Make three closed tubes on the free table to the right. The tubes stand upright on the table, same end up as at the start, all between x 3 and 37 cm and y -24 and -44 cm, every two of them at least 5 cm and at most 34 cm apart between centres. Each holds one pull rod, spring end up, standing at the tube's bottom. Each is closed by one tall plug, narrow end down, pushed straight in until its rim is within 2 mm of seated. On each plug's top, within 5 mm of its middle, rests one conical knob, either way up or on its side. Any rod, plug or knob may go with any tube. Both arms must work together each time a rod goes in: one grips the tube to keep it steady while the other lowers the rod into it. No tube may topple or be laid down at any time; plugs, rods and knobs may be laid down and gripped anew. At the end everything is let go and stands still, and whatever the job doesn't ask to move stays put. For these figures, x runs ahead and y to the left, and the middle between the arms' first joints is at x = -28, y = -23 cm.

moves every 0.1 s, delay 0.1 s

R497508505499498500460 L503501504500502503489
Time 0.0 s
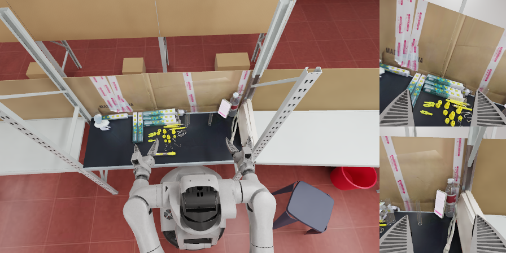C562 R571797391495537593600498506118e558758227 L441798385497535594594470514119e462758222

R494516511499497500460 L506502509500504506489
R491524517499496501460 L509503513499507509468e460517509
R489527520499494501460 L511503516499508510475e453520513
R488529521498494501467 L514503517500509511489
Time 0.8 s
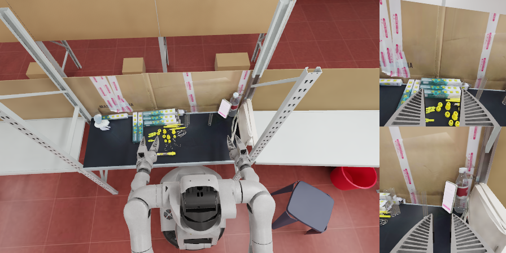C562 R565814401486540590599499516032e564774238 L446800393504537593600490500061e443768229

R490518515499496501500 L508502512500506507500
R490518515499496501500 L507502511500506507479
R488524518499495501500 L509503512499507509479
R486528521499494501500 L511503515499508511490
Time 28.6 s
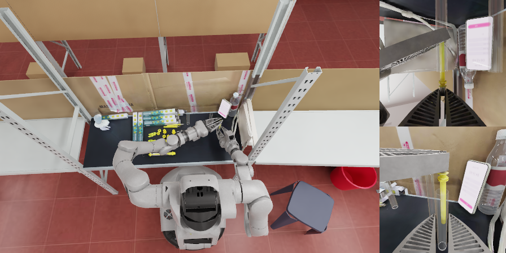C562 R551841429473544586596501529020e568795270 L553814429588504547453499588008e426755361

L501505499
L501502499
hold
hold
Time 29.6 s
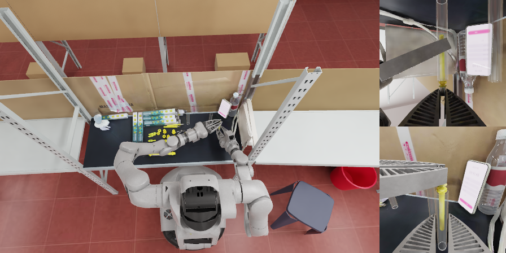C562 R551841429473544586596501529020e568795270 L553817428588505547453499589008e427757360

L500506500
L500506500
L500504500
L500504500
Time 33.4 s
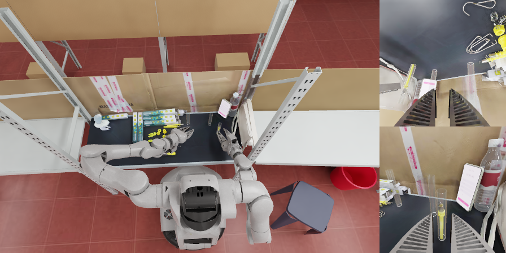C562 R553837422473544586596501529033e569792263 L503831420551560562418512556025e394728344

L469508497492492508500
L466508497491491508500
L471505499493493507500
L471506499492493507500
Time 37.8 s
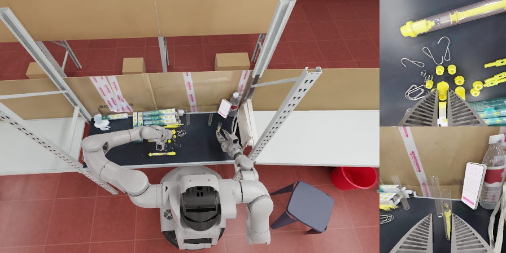C562 R550835420467542584594514530033e568792263 L467848420514590542402506520015e397721349

R489489498498500512505 L505481502501497489500
R484486497497500517505 L511480501501497484500
R482484498497500519500 L512477502502496480500e479503467
R481484498498500519500 L510477502502496480500e481504467
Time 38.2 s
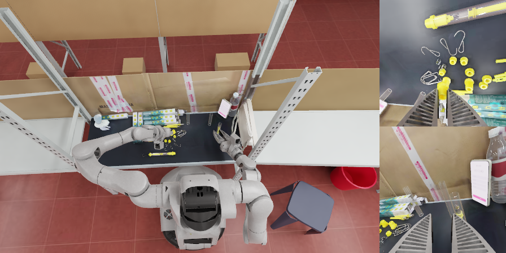C562 R544830417457538582588538529036e564793264 L472837421533583545406528517015e389719337

R482483499498500519500 L508482497501496481500
R482485499497500519500 L509480499502496481500
R481485501497499519500 L510478501502496480500
R481485501497499520500 L509479501502496480500
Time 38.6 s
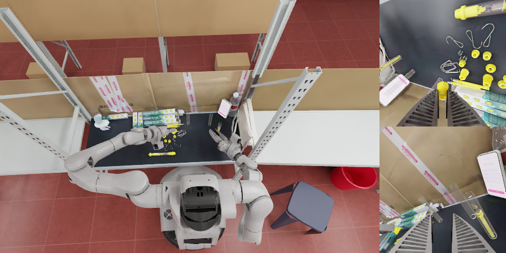C562 R537824416448530580576558528036e559793267 L477830421550572549414550515015e385720328

R481485502497500520500 L508480501501496481500
R481485502497500519500 L509480501501496481500
R480485503497499519500 L510479501501496480500
R480485504497499520500e493502510 L509480501501496480500
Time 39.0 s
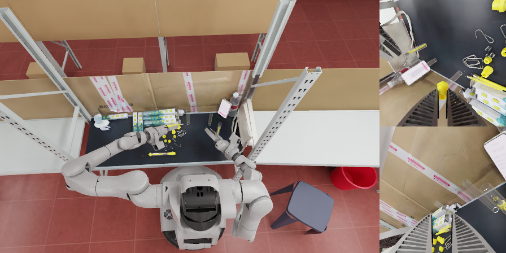C562 R530819415440520578557578524036e553794271 L482820421565553553431571513015e383721323

R479485504497500520500e494501508 L509480501502496481500
R480489504497500519500 L510481501502496481500
R476488505497499519500 L511481500501496481500
R475487506497499520500 L511480500501497481500
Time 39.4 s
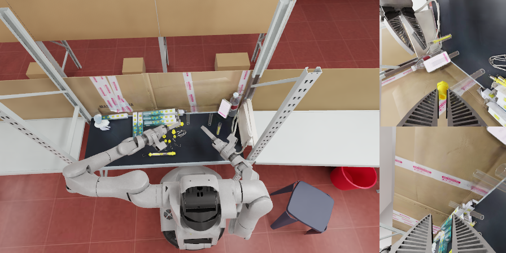C562 R522813416436507577534592520036e550794274 L487811422575532559453587513015e383725323

R475487507497499520500e495500506 L511481500501497482500
R475488508497499520500e499501504 L510484500501497483500
R479493509497500517500 L508490499501498488500
R481493509497500514500 L505497499501499494500
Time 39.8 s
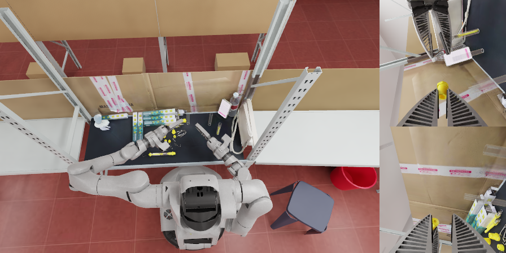C562 R512808417435493576507599515036e547794277 L491803422578511562474596514015e385730326

R483492509498500512500e500501502 L502498500500499497500
R484493506499499510500e507502499
R491499505498500507500
R492498505499500506500
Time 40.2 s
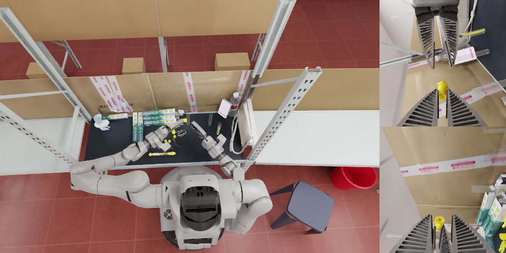C562 R506806419436485576491599511036e546794278 L492802422577508563478596514015e385732327

R492496505499500505500e507502499
R493495505500500505500e511503497
R496501504
R495500503499500503500
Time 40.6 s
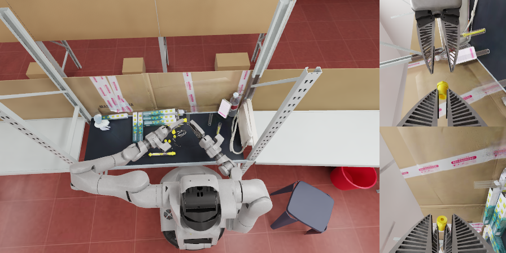C562 R504805420437482576484598510036e547795278 L492802422577508563478597514015e385732327

R494496504499500504500
R493497503499500504500e507502498 Le502497505
R494498502e509502497 Le502497505
R500503502 L501492505
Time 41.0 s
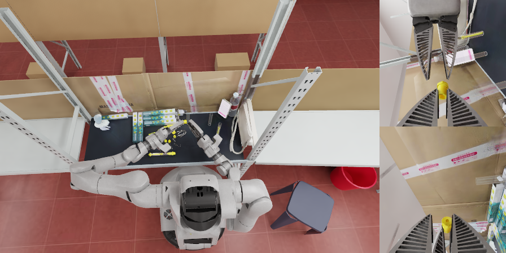C562 R502803420438480576478597509036e548795278 L492803421577508563479597513015e385732328

R500502501 L499499502
L499505498
L499503498
hold
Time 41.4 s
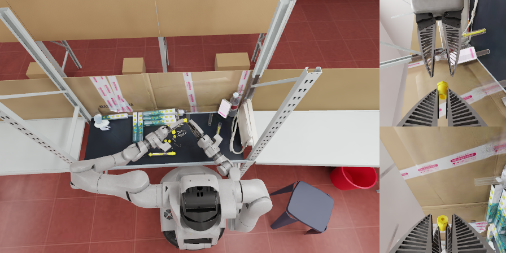C562 R502804420438480576479597508036e549795277 L492802422577508563478597514015e386731328

hold
hold
hold
R496499503
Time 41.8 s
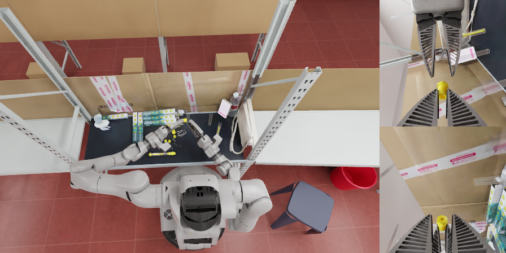C562 R502804421438480576479597508036e549795277 L492802422577508563478597514015e386731328

R492498506
R490496509
R490497509
R491498508e505502503
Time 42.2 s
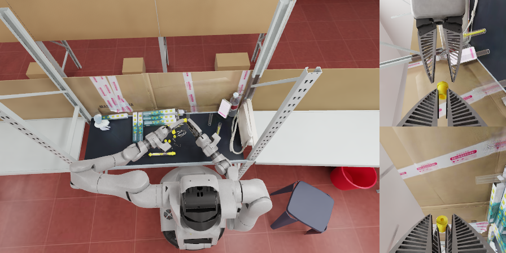C562 R499803422438480576478597508036e548795278 L492802422577508563478597514015e386731328

R493498507e508503502
R499499505501501500479
R500499502501500500479
R500499501500500500490
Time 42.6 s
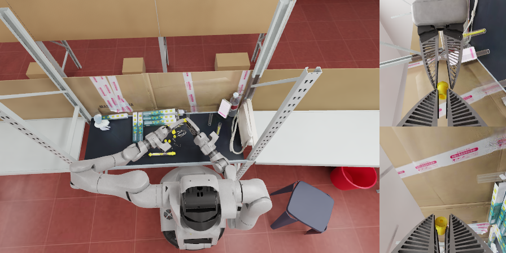C562 R497803424439479576478597508021e549796279 L492802422577508563478597514015e386731328

R500500500500500500495
R500500500500500500495
R500500500500500500495
R500500500500500500505 L501500500500501500514
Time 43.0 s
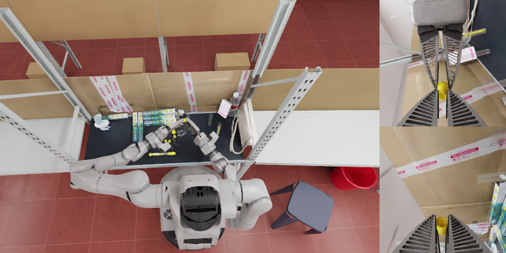C562 R497803424439480576478597508021e550796279 L492802422577508563478597514015e386731328

L501500500500501500513
L501501500500500500509
hold
hold
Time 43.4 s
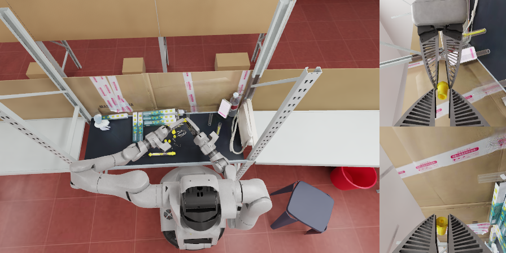C562 R496803424439480576478597508021e549796279 L492802422577508563479597515026e386731328

hold
R508502501500500498500 L490499498
R517503503 L480498496500501501500
R526504503499502490500 L477504495503506507500
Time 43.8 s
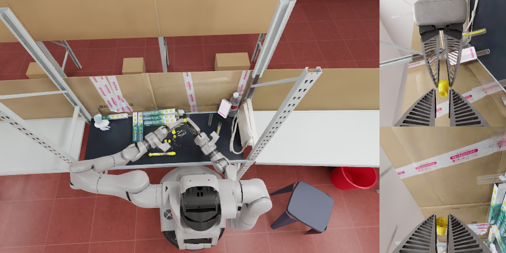C562 R498804425439480577479597508021e550796279 L490802421578508563479597514026e385730327

R529504502499503484500 L478511496506510513500
R532504500499503481500 L481514499507511515500
R533508500499503479500 L485515500506511515500
R532508500499503479500 L487515499506512515500
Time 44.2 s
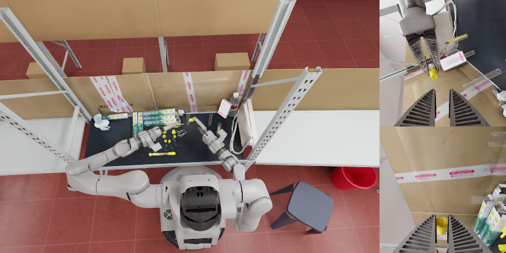C562 R510805427439494579501600508021e556797277 L482807419583518552465590525026e384726325

R532508499498503479500 L488515499506512515500
R532507499498503479500 L488515499506512515500
R532506499499503479500 L489514499506512515500e505487512
R532507499499503480500 L489514499507513515500e505487513
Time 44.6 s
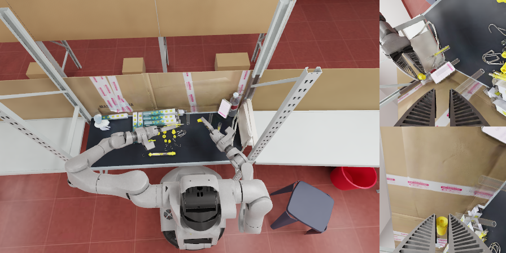C562 R523808428444512582530595506021e562797275 L478814417585534540452579538026e385723328

R532507499498503480500 L489508504508513515500
R532507499498503479500 L489512502507512515500
R532506500499503479500 L489515498506512516500
R532507500499503479500 L489514499506512515500
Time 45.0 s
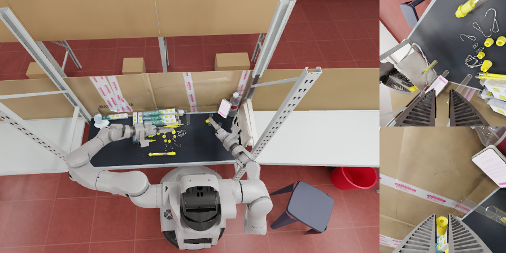C562 R536811429454528584555583503021e569797275 L473821416582549528444563554026e386719332

R532507500498503479500 L488514500507512515500
R530506500498502481500 L488514499507513515500
R529504501499502482500 L489514499506513515500
R521502501500502487500 L489515498506512515500
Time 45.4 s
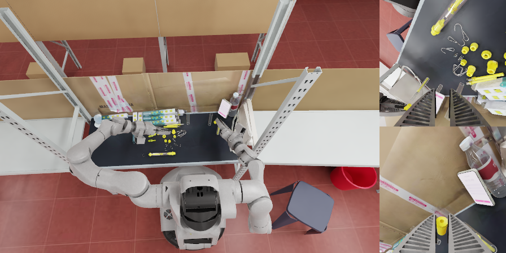C562 R549814429466540585576565499021e574797275 L468827415574565519443545568026e388715336

R513500501500501491500 L489515498506512516500
R505500500500500496500 L489515498506512516500
L489514499506512515500
L489515498506512515500
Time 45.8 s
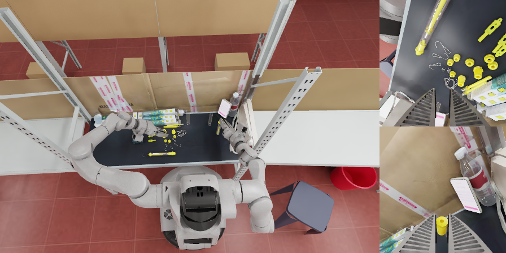C562 R554814430472543586582557498021e577796276 L463834413560579513448527581026e390712339

L489516498507513516500
L489516498507513516500
L490515499506512515500
L493516500505510512500
